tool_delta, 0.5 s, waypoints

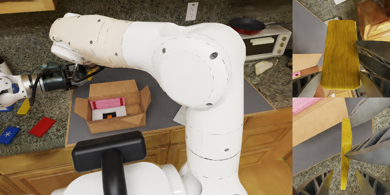R -197 404 621, -11 70 71, -94 -31 16, 35. L -224 444 587, 87 12 48, 27 -93 -25, 52. Camera 735, 0 69 72, 100 0 0

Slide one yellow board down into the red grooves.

R499500511500500501499 L500500500500500500459
